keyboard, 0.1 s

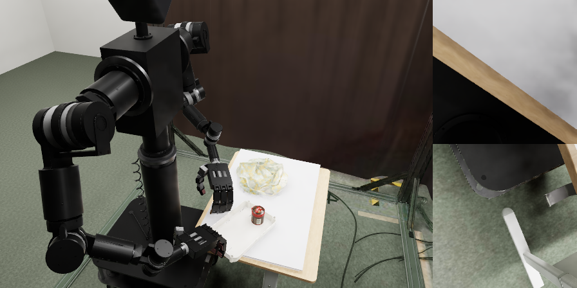R -95 1191 919, -25 49 84, 86 50 -4, 88, tips -31 89 162, 4 181 203, -2 205 178, 2 226 150. L -43 1175 1230, -72 36 -60, -67 -60 44, 88, tips -28 -96 160, 1 -189 194, -4 -211 167, -6 -227 136. Base. Camera 1244, 0 56 83, 100 0 0

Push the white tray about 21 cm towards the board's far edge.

R> d5 s2 x1 L> d5 f1 s2
